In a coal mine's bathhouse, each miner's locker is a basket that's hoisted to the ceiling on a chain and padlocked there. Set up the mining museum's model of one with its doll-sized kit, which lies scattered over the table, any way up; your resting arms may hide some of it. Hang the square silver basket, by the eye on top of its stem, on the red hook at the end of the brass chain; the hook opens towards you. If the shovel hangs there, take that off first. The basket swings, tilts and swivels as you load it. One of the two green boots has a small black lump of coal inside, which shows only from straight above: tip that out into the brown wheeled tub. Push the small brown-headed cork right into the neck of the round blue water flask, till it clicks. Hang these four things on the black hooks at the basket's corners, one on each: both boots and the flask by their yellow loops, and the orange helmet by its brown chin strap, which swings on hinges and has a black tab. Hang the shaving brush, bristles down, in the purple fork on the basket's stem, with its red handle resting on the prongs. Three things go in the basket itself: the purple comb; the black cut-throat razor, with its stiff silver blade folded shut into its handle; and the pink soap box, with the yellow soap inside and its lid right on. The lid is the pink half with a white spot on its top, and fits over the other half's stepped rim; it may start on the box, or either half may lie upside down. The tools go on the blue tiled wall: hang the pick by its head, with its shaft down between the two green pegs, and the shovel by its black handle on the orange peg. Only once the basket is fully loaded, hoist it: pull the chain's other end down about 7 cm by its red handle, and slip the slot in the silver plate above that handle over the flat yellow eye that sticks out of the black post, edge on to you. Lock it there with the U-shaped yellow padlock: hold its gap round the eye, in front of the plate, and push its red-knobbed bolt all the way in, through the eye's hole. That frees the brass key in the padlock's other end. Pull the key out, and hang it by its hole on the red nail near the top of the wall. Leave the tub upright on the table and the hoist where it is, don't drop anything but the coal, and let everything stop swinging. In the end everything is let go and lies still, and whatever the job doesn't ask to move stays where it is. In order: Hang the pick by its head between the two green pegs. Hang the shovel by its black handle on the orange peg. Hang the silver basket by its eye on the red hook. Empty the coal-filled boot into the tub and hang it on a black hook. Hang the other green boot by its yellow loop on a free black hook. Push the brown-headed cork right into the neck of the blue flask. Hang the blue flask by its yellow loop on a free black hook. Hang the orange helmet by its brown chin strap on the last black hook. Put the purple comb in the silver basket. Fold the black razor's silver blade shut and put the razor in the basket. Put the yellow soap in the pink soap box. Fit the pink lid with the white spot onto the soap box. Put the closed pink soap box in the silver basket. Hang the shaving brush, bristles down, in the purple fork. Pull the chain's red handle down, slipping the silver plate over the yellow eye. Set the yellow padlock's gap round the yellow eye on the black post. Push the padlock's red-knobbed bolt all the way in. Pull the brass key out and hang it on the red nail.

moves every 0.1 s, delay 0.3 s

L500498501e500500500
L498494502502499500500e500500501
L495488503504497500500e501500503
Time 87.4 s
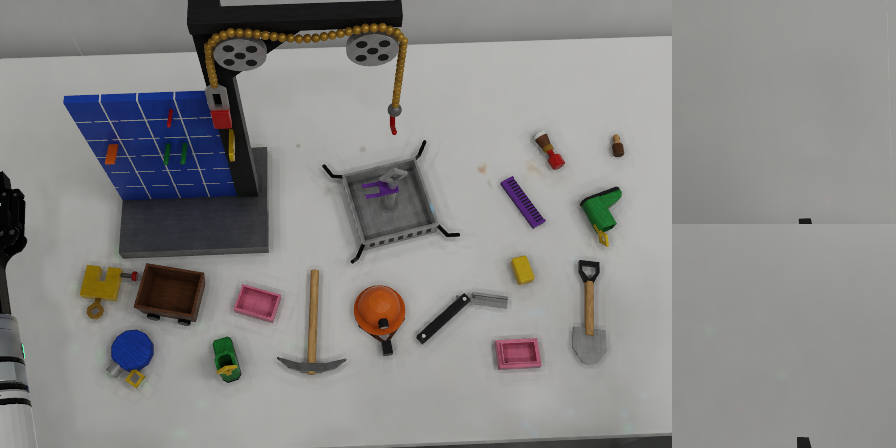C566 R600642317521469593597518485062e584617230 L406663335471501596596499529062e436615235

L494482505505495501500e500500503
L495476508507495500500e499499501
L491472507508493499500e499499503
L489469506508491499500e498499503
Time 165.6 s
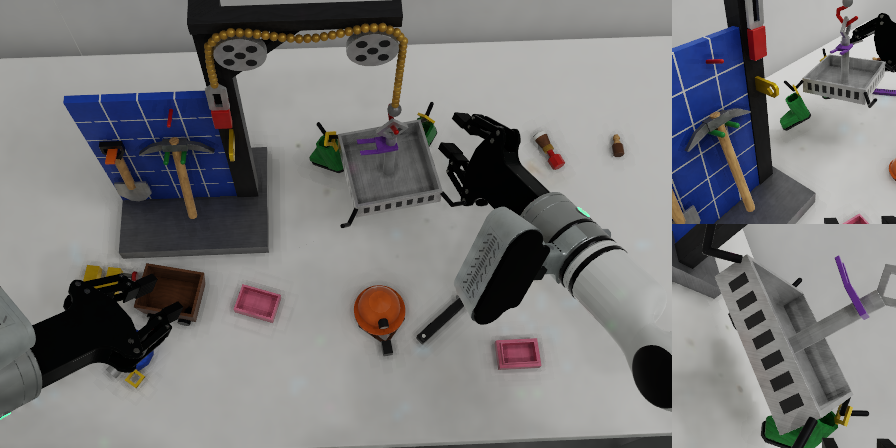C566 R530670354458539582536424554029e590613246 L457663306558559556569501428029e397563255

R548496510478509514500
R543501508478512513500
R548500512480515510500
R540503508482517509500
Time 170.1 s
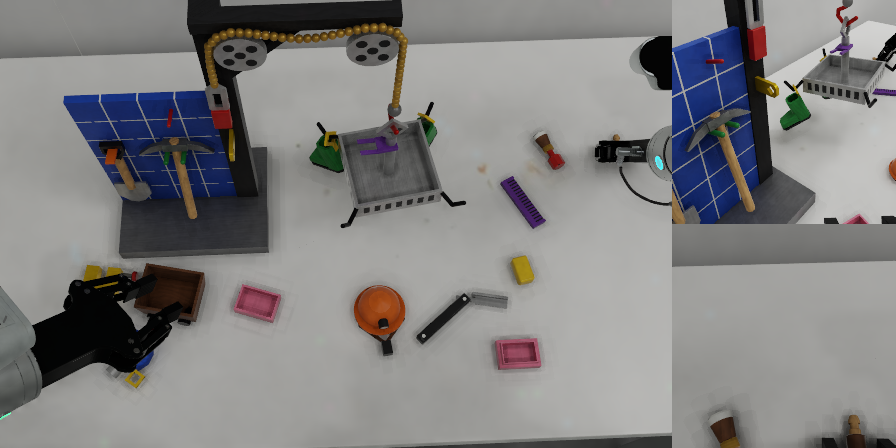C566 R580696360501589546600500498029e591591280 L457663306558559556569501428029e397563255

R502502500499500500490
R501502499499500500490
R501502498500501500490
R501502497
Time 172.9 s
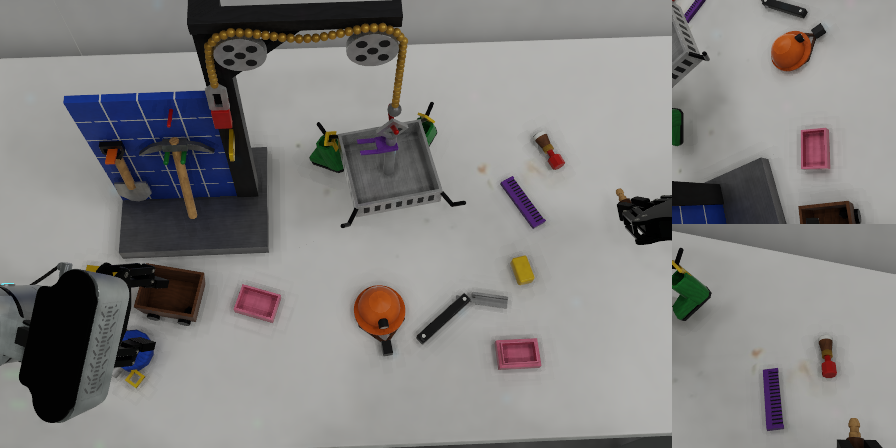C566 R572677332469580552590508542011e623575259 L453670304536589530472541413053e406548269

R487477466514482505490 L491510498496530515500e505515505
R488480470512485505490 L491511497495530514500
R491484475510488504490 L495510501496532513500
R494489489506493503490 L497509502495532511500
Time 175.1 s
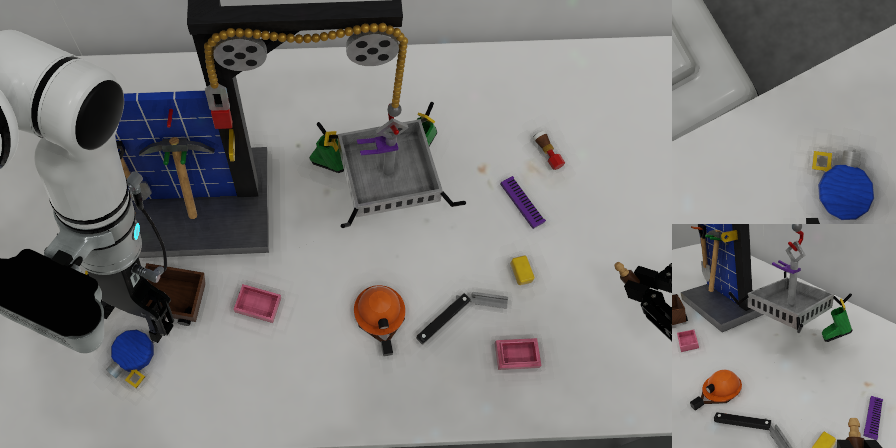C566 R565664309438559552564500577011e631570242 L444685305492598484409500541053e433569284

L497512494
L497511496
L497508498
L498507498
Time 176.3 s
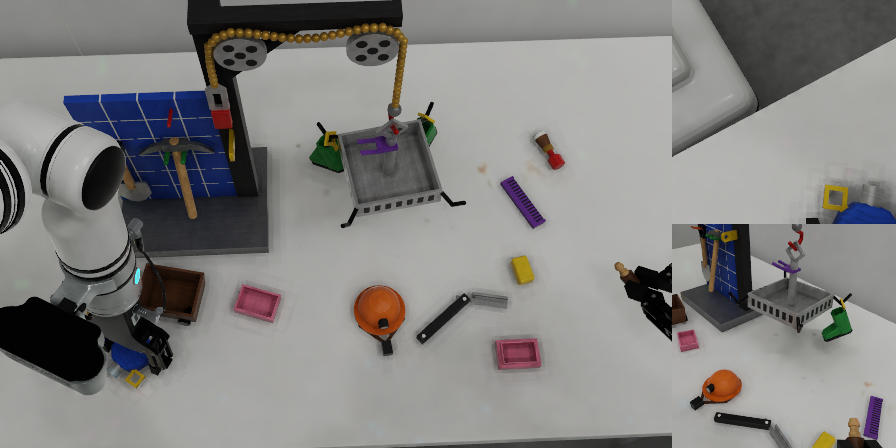C566 R565664309438559552564500577011e631570242 L443696300493598484409500541053e433576281

L498500500500500500488
L499500500500500500488
L500500500500500500488
hold
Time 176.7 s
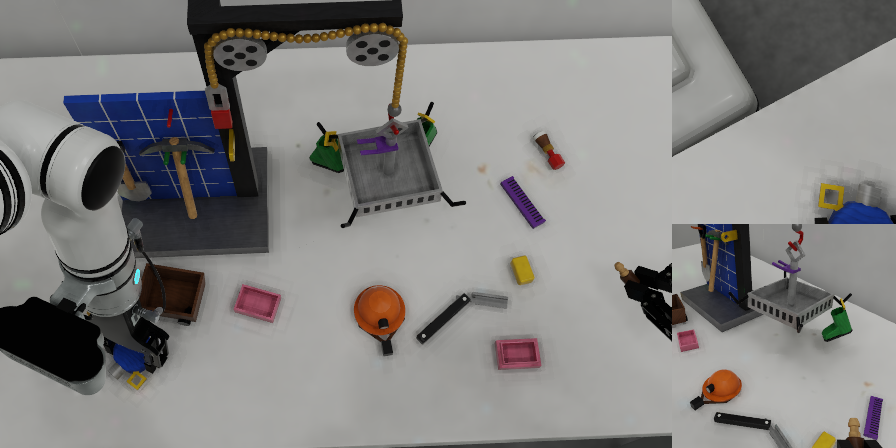C566 R565664309438559552564500577011e630571242 L442696300493598484409500541042e432575281

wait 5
R487502497497503507490 L500489500
R475503494494506513490 L500478500
R458505489489508521490 L504474502501499498490
R449507487486510526490 L508476503501497497490
R443507487485509528490 L520480502500495493490
R441506487484508528490 L530482502499493490490
R440505487484507528490e473543499 L539481500498491487490
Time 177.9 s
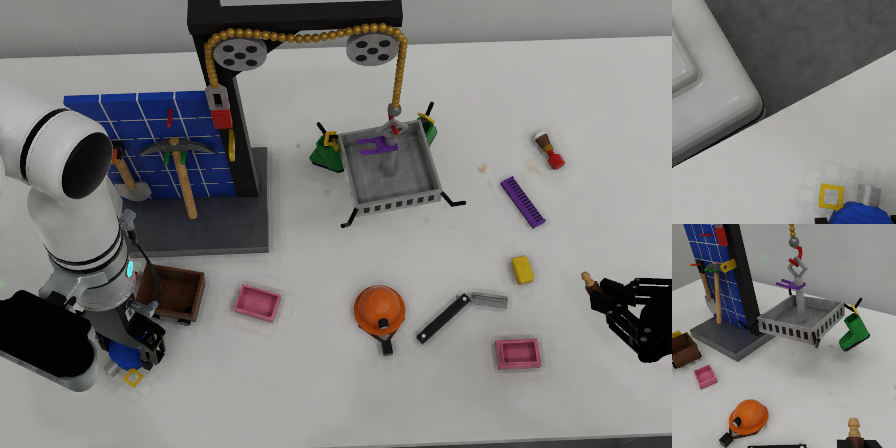C566 R554665306432552551569523569011e628578241 L444689300495599484408502540042e429570282

R439504487483506529490e467544498 L544479499497489485490
R441506485483504527490 L545481500498488484490
R441505486483502526490 L542484502499488485490
R450502490486501522490 L540487504500488485490
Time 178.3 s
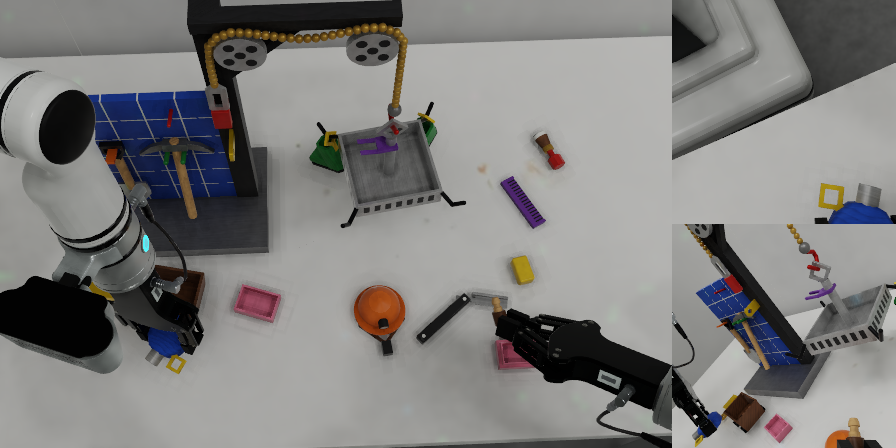C566 R532668300421536549560564549011e619593242 L458681301512598483406517529042e425566281

R459500492489500518490 L539489506500488484490
R478499495494500510490 L538491506500488484490
R490498498499500503490 L538492506500488484490
L539492504500489483490
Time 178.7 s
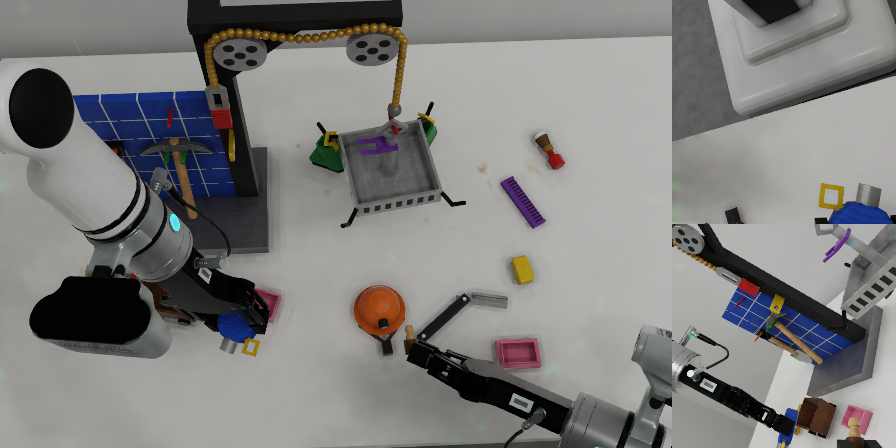C566 R513671295413521545536589528011e605606244 L475674303536592487408538513042e421568279

L539493504499489483490
L539493504498489483490e499522490
L539493506498489483490e502524489
L535493506498490485490
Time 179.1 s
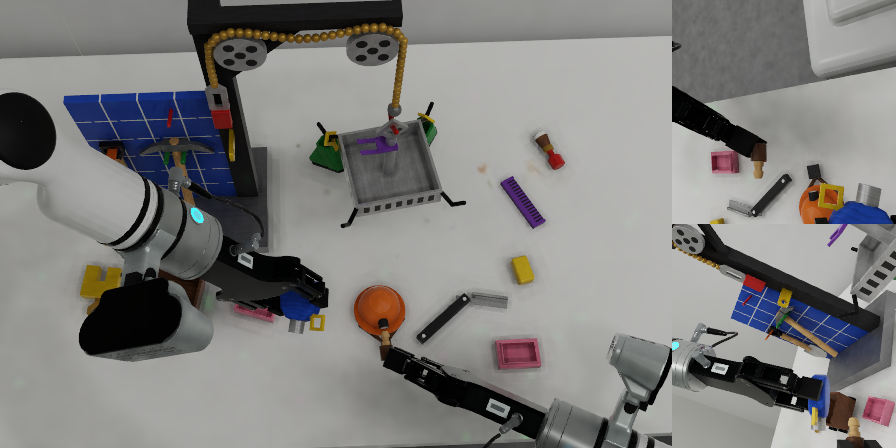C566 R509671294412518545531592525011e601609244 L490671307558581496418558500042e418574274

L531494504498492486490
L518497501499496492490
L507500499499498497490
hold
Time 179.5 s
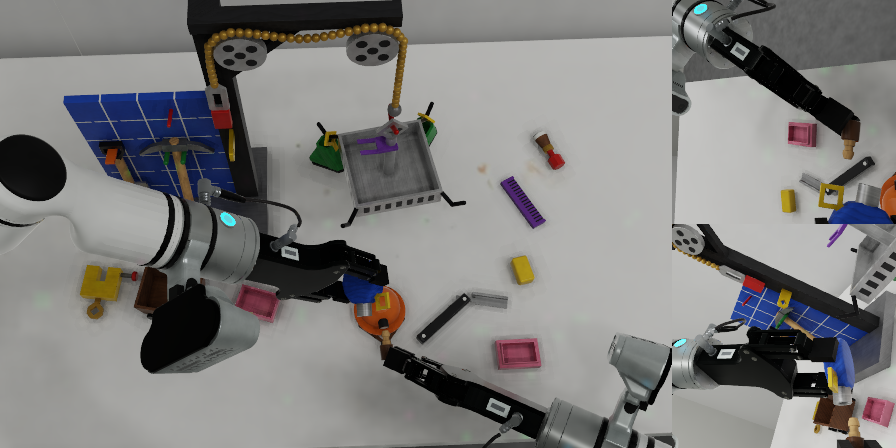C566 R509671294412518545531592525011e601609244 L505667310575566505434575489042e418583270

hold
L502499499
L502499499
hold
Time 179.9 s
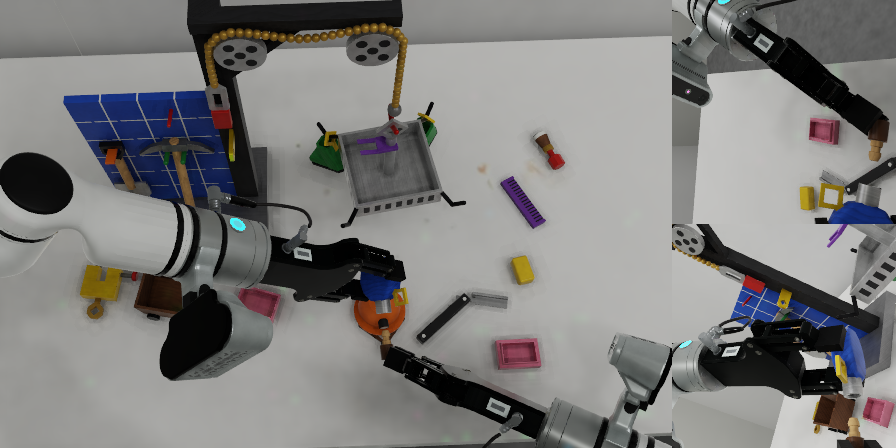C566 R509671294412518545531592525011e601609244 L508667311577563507438577486042e419586269

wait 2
R500500503502500500490
R501500506504500500490
R499498507505500500490
R498497507505500500490
R498498504
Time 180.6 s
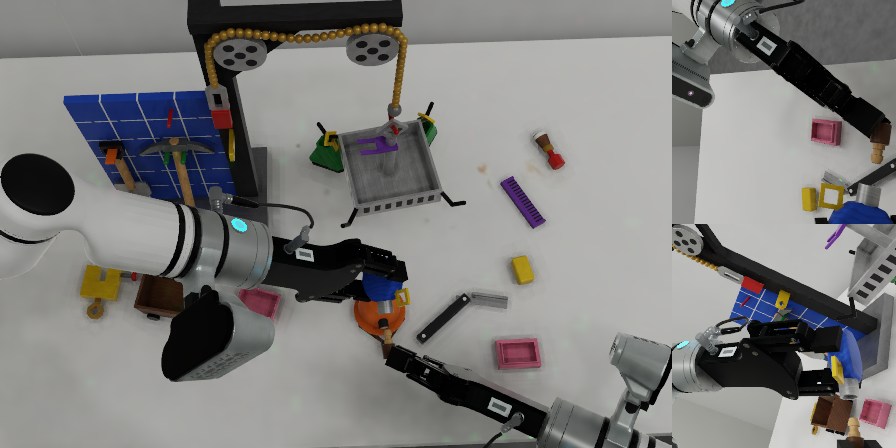C566 R509671294413518545532591526011e600609244 L508667310578563507438578486042e419586269

R498498502
R498498501
R499498501
R499498501
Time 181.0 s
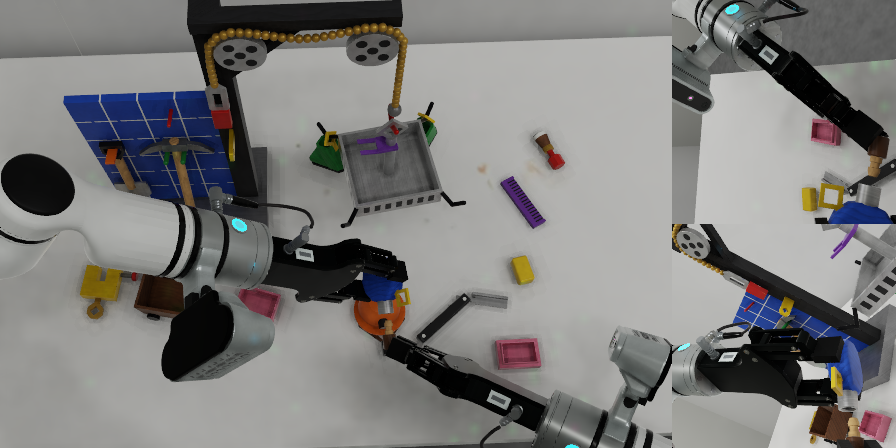C566 R509671296413516546532590530011e598610245 L508667310578563507438578486042e419586269

R499498500
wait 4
R500499503
R500498506501500499490
R500499506
R502500506501500499490
R502499507502500499490
R501499506
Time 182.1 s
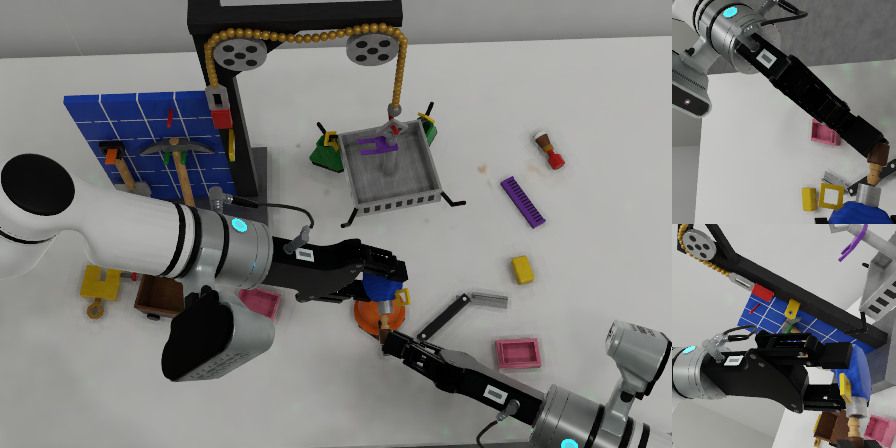C566 R508670297413515546532589531011e598610246 L508667311578563507438578486042e419586269

R500499503
hold
hold
hold
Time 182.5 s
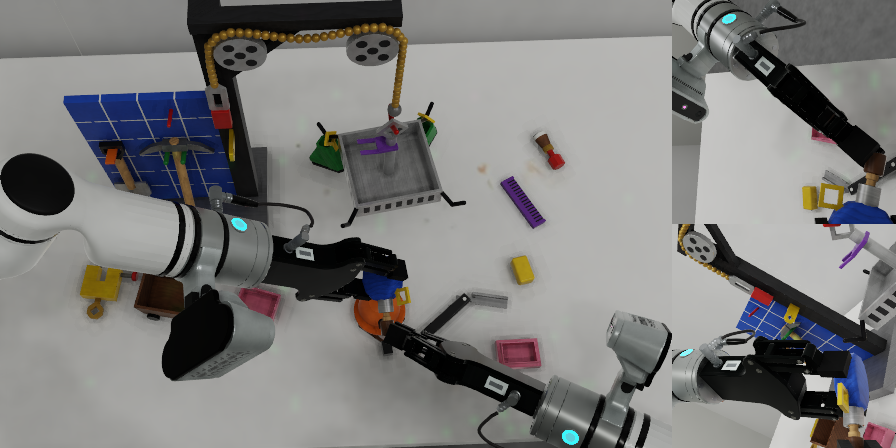C566 R509670299413515546533588533011e598610247 L508667311578563507439578486042e419586268

R500499503
R500498506
R500498507
R500497508
R500498505
R501498504
R501498503 L501500498
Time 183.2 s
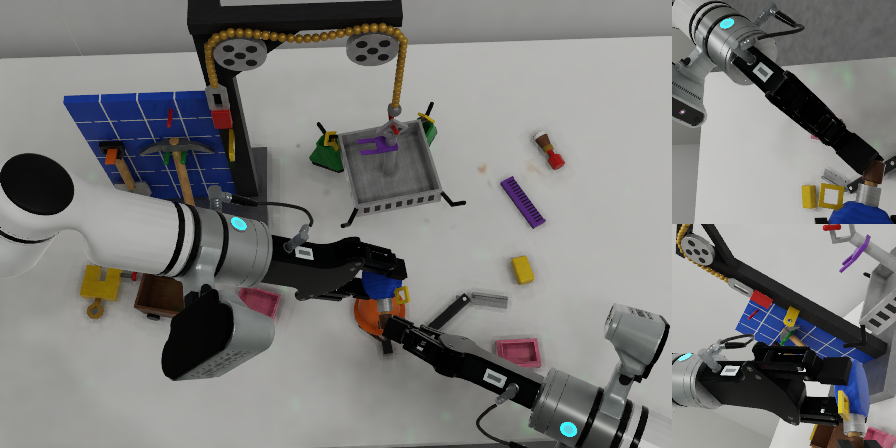C566 R508670301413515546533588533011e598610248 L508667311577563508438578486042e419586268

R501498503 L501500498
R501498503
R501498503
R501498503
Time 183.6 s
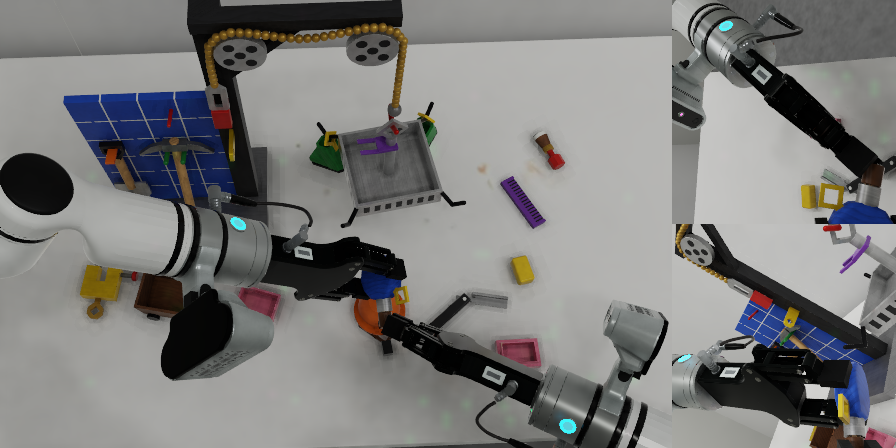C566 R508670301412515546533588533011e598610248 L508667311577563508438578486042e419586269

R501498502
R500498502
R500499502
hold
L500500498
L500500498
L500500498
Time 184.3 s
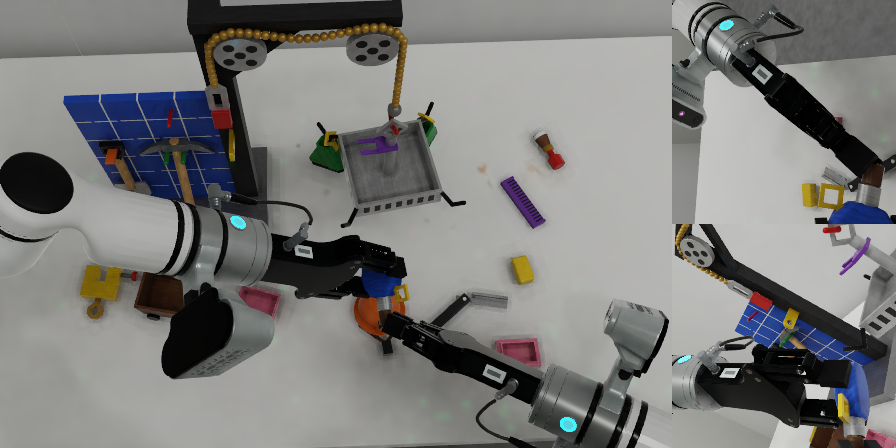C566 R508669302413515546533588533011e598610248 L508667311578563508439578486042e419586269

R500499501500501500514 L500500498
R500499501500501500512 L500500498
R501500500500500500510 L500500498
R500504495 L498500505
R500504496 L498501505
R500503497 L498500504
